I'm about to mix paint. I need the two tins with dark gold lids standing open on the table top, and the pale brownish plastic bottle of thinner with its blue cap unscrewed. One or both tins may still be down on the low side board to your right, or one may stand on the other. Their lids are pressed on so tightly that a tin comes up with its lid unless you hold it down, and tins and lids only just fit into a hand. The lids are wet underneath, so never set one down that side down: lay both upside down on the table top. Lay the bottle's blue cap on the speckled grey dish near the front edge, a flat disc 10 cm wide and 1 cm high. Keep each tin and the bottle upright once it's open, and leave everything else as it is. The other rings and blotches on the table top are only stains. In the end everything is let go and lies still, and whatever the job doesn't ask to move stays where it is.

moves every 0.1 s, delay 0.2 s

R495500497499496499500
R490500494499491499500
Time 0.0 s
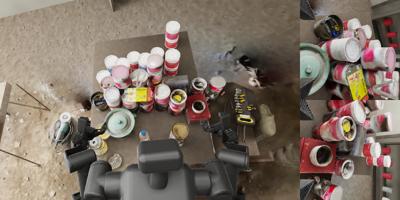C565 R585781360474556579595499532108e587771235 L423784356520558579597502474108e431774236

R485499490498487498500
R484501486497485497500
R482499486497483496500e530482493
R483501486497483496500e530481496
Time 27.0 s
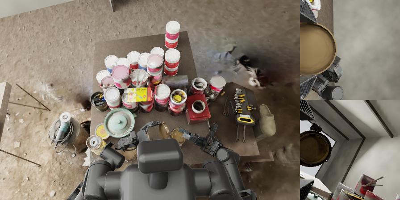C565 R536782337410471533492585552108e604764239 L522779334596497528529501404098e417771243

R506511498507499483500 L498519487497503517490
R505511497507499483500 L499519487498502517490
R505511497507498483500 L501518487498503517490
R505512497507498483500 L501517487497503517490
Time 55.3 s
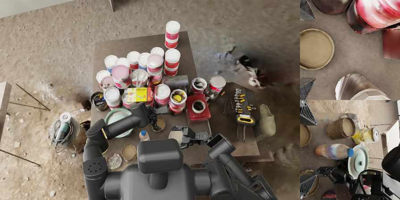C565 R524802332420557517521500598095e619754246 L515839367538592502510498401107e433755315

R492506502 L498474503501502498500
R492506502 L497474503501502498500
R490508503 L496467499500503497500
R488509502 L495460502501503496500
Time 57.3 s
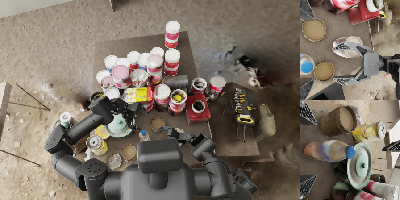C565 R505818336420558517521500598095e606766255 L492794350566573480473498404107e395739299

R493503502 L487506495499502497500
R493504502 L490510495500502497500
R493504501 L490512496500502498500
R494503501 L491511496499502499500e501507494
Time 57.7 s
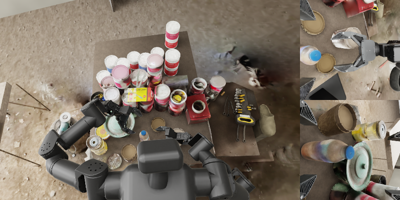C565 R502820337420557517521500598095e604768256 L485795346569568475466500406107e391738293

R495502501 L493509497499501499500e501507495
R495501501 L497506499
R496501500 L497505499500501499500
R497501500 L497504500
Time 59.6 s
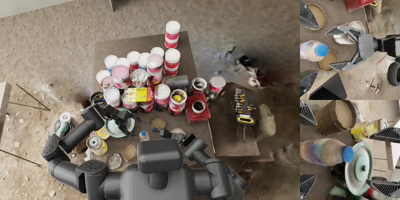C565 R494826337420557517521500598095e597772259 L485804342571564472463500407070e393743291

R486510503 L509506496
R492506502 L505505498
R494505501 L504504498
R494506502 L504505499
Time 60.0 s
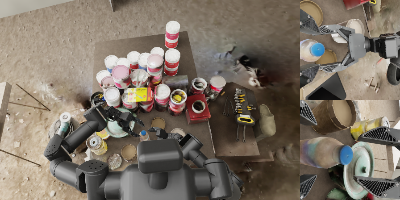C565 R490829338420557517521500598095e594774260 L487806341571564471462500407062e394744291

R493505501 L505505498
R494504501 L504504498
R495504501 L503503499
R496504501 L503503499
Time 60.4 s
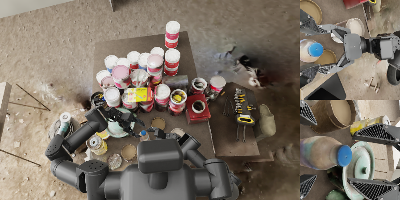C565 R487831339420557517521500598095e592775261 L488807340571564471462500407062e394745291

R496504501 L504503499
R496504501 L503504498
R498503501 L502503499
hold
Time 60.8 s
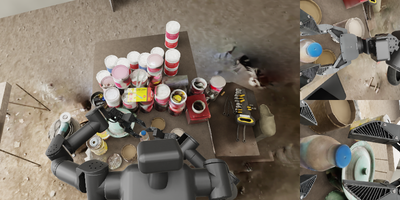C565 R485832339420557517521500598095e590775262 L489808340571564471462500407062e395745291

hold
hold
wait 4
R500500500500501500460 L500500500500500500460
R500500500500501500460 L500499500500500500460
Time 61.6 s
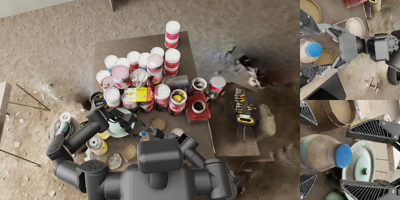C565 R485833340420557517521500598095e590776262 L490809340571564471462500408062e395746291

R500500499500500500460 L500499500500500500466
R500500500500500500477 L500500500500500500485
R500500499500500500485 L500500500500500500488
R500500499500500500485 L500499500500500500488
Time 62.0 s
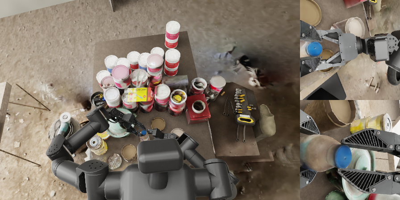C565 R485833340420557518522500598063e590776262 L490809340571564471462500408032e395746291

R500500499500500500485 L500499500500500500488
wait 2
L500500501500495500490
L500500501500491500490
L500499501500486500490
L500499501500482500490
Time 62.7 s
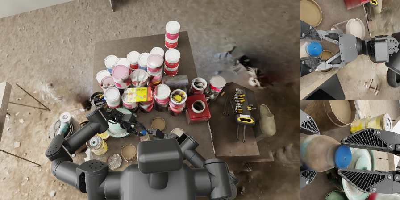C565 R485833340420557518522500598063e590776262 L490809340573564475468500405032e393744289

L500499501501481500490
L500499501501481500490
L499499501500481500490
L499499501500481500490
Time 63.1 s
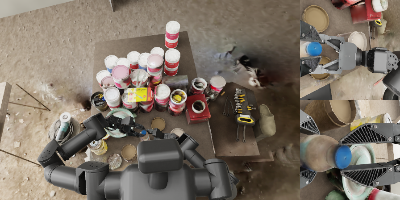C565 R485833340420557518522500598063e590776262 L490809340576564493491500400032e388741282

L499499501501481500490
L499499501501481500490
L499499501500481500490
L499499501500481500490e498502485
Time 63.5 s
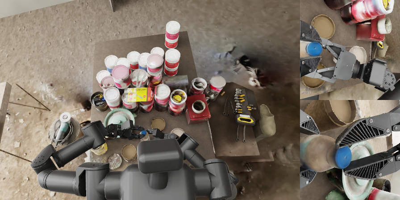C565 R485833340420557518522500598063e590776262 L490809341574564518523500403032e385738275

L499499502501482500490e500505485
L499499502501481500490
L499499502500481500490
L499499502500481500490
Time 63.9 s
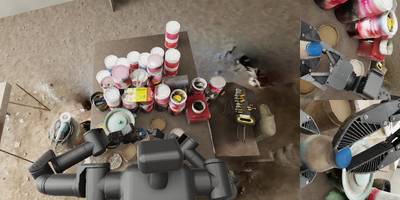C565 R485833340420557518522500598063e590776262 L490809341566564538550500413032e384739269

L499499503501481500490
L499499503501481500490
L499498503501481500490
L499497503501481500490
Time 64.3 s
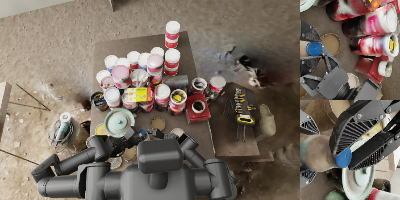C565 R485833340420557518522500598063e590776262 L490809341555565553569500428032e386742266

L499496503500480500490
L498496503500480500490
L499491503501489500490e514517489
L499489503501497500490e505506494
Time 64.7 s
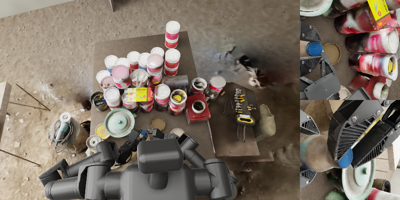C565 R485833340420557518522500598063e590776262 L489808341538565566587500450032e391751262

L499490503
L499491503
L500493501
L500492502
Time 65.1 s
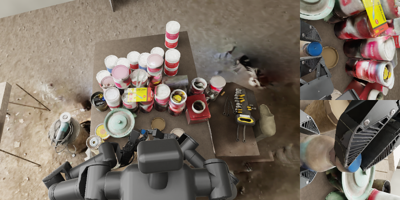C565 R485833339420557518521500598063e590776262 L489804341534565568590500456032e394754260

L499493501
L499493501
L499494501
L499496502
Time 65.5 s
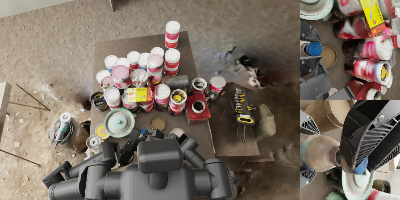C565 R485833339420557518521500598063e590776262 L489802341534565568590500456032e393754261

L499498502
hold
hold
hold
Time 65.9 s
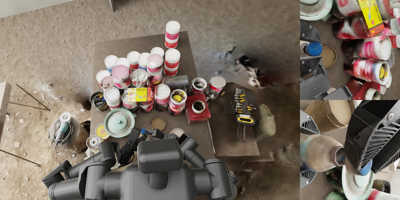C565 R485833339420557518521500598063e590776262 L489801341534565569590500456032e393753261

R500500501500500500540 L487499494
R500500501500500500540 L476499487
R500500501500500500540 L470501481
R500500500500500500521 L469502479
R500500499500500500508 L468502478499501500490
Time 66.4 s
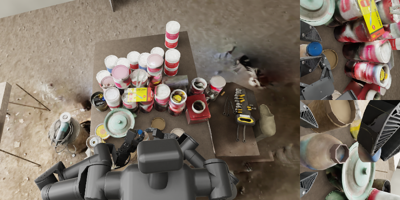C565 R485833340420557518522500598093e590776262 L483800339534564569590500456032e387745259

L481503484
R503498499 L481505484
R506496498 L475502483
R508495498 L468507477
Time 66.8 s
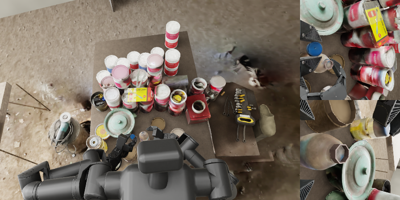C565 R485832340420557518522500598108e590775262 L472799332535563570590500456032e378722260

R505497498 L479508482
R507495498 L480511482
R511493496 L475510482499500499490
R514492496 L468515477
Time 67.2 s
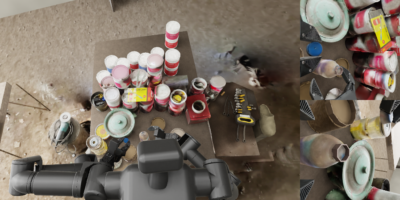C565 R488831339420557518522500598108e592775261 L463800327535563569589500455032e376707267

R509495497 L479512484
R508495498 L481515485
R510493497 L479518484
R513491496 L472525480499501500490
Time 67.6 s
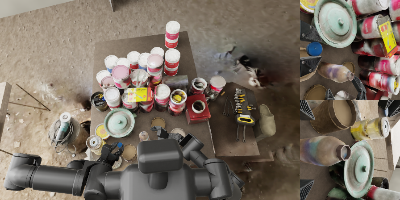C565 R492828338420557518522500598108e595773259 L454804321535563569590499455032e376701270

R509495497 L483516486
R509495497 L486520488
R511493496 L487526488
R513491497 L483533485
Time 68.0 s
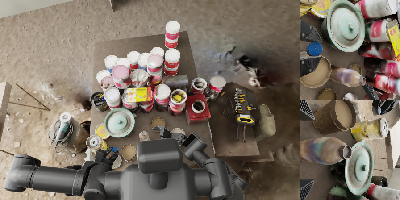C565 R496825337420557518522500598108e599771258 L446811315536563569589499454032e376703268

R508495498 L489520490
R508495497 L491521491
R511493496 L491529491
R513492496 L488535490
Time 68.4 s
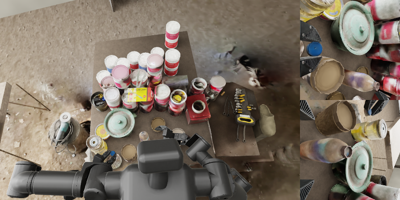C565 R500822337420557518522500598108e602770256 L441820311536563568589499454032e376711262

R508495498 L493521494
R508495497 L496521497
R511492496 L497530497
R513492496 L495534496
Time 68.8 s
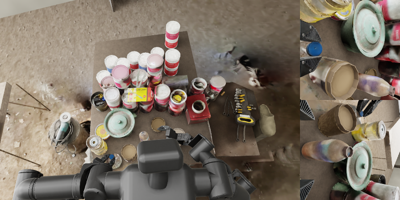C565 R503819336420557518522500598108e605767254 L438831308536564568589498455032e377719256

R509495497 L496522498
R506496498 L498518500
R506496498 L500518501
R506496498 L501517501e509517485
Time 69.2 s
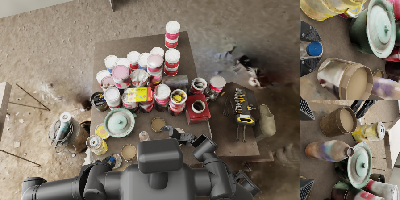C565 R508816335420557518522500598108e608765253 L437843307536564568589498454032e380729249

R505497498 L501514502e508514487
R504497498 L499512499
R503498498 L499510498
R502498498 L500507500
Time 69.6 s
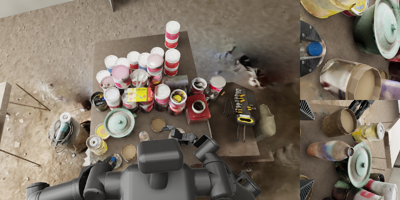C565 R509815335420557518522500598108e609764252 L438848307536563568589498455032e383734245

R502498498 L500506500
R502498499 L501507500
R502498499 L501507500
R502498498 L501506499
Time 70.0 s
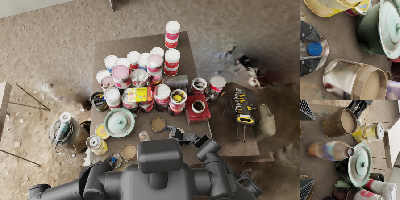C565 R510815334420557518522500598108e610763251 L438851307536564568589498455032e384736244

R501499498 L500504499
L500502499
hold
hold
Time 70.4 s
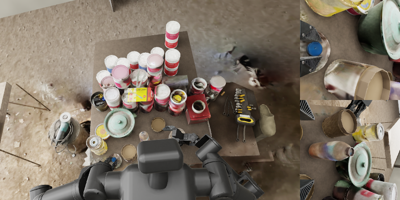C565 R511814334420557518522500598108e610763251 L438853308536563568589499455032e385738243

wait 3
L501500499500500499525
L501500499500500499525
L500500500500500500520
L500500500500500500507
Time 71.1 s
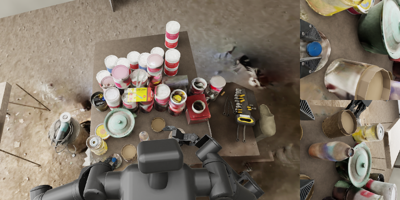C565 R511814334420557518522500598108e610763251 L438853307536563568589498454048e386738243

hold
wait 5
L499487500
L499474500
L497461494
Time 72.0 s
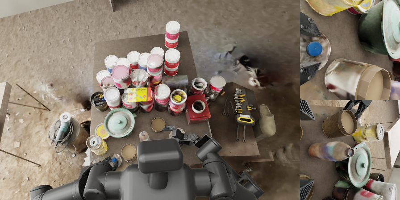C565 R511814334420557518522500598108e610763251 L438851308536563569589498455055e384735245

L495454489
L492453482
L490455476
L495476482
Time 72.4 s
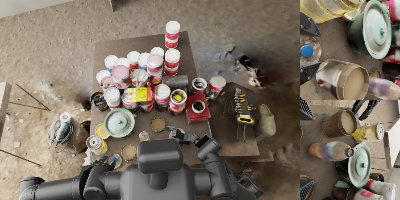C565 R511814334420557518522500598108e610763251 L435835306536562570589499455055e379724251

L500495490
L501500497
hold
hold
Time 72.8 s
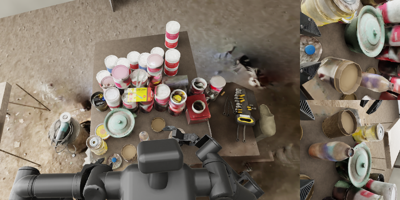C565 R511814334420557518522500598108e610763251 L434827301536563569589498455055e376715258

hold
hold
hold
hold
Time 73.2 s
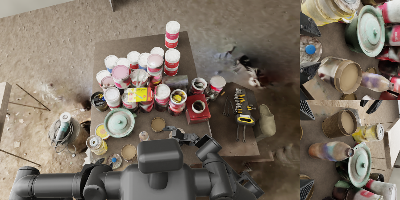C565 R511814334420557518522500598108e610763251 L434827301536563568589498454055e376714258

hold
hold
hold
hold
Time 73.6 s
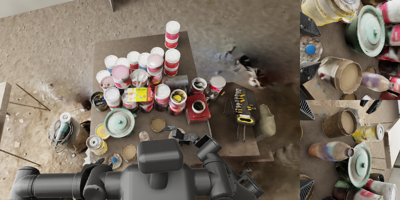C565 R511814334420557518522500598108e610763251 L434827301536563568589498454055e376714258

hold
hold
hold
hold
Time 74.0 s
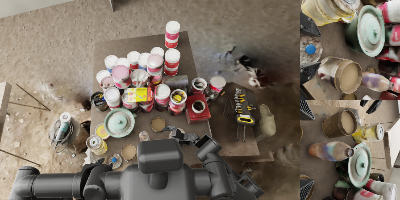C565 R511814334420557518522500598108e610763251 L434827301536563568589498454055e376714258

done
